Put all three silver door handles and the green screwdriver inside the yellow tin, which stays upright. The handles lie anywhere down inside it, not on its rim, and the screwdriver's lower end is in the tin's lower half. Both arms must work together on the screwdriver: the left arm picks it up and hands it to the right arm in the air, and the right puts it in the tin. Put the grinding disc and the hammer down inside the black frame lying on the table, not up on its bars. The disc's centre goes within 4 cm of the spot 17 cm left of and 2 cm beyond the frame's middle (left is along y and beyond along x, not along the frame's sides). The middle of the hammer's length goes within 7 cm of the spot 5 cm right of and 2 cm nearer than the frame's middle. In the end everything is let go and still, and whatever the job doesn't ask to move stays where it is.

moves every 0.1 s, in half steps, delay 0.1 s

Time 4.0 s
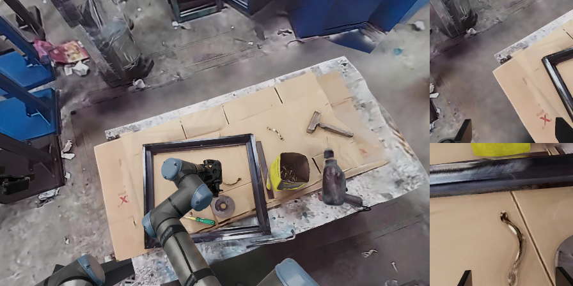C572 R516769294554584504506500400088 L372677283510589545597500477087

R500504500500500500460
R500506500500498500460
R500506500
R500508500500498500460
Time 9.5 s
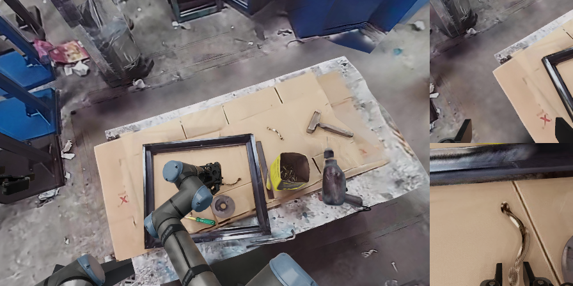C572 R515776295554584504507500400026 L372677283510589545597500477087

R502502500500500500475
hold
R502500498500500500483
R502502498500500500489
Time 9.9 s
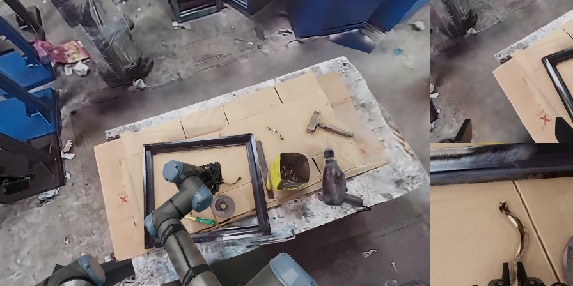C572 R515776295554584504507500400012 L372677283510589545597500477087

R502502498500500500489
R502502498500500500489
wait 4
R502480500
R504458500
R516420500499508508490
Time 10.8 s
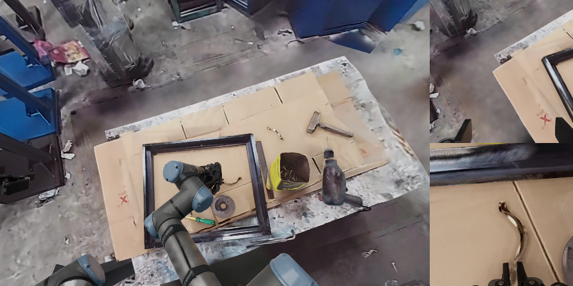C572 R516776294554584504507500400012 L372677283510589545597500477087

R527388505500514516490
R543366507499524526490
R555352510500532534490
R566344511502536538490
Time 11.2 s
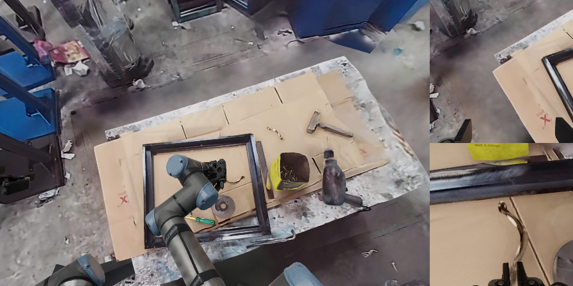C572 R519764295549587501502500400012 L372677283510589545597500477087

R570340510503540542490
R574338512505540544490
R574338512507542544490
R576338512509542543490
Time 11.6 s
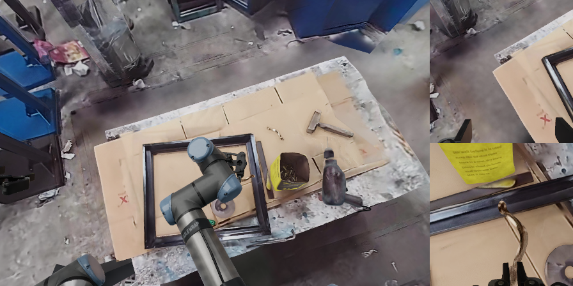C572 R527746296534594495486500401012 L372677283510589545597500477087

R576338512511542543490
R574340512513540543490
R572342512515540541490
R564360511514534535490
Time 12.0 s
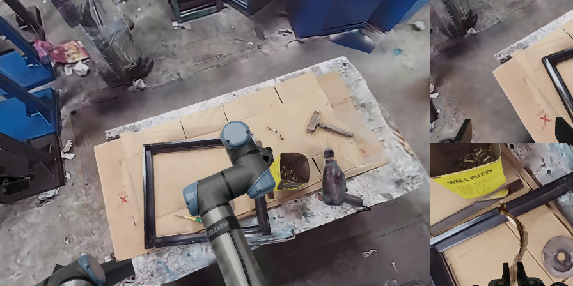C572 R536727298515599495469500405012 L372677283510589545597500477087

R555378510513530531490
R539414506508522521490
R525444503506514513490
R512468503503508508490
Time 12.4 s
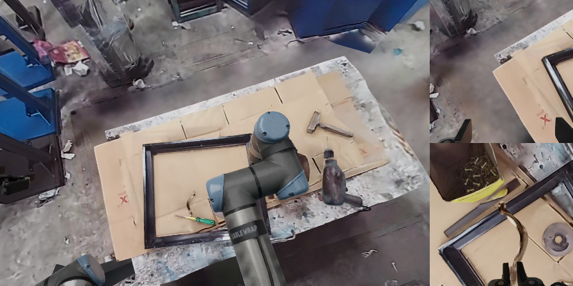C572 R543712299502600499457500410012 L372677283510589545597500477087

R506484501
R502492500
R500496500
hold
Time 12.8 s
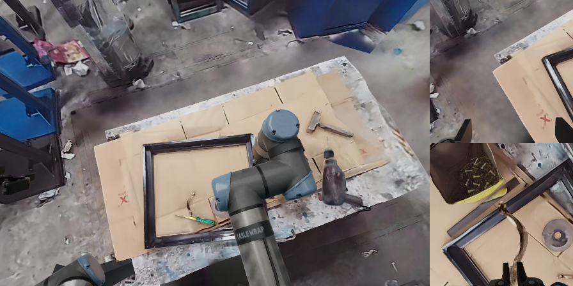C572 R544709299500600500455500411011 L372677283510589545597500477087

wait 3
R508502503502504502490
R532508513507514511490
R567514525515526523490
R607520536524540534490
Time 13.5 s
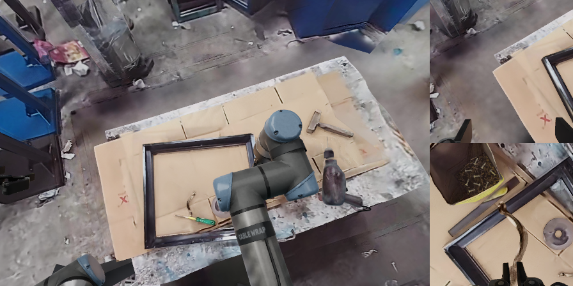C572 R545709300498600501453500412011 L372677283510589545597500477087

R643518540531552543490
R667512540538558548490
R676504531540556548490
R667498518539550542490
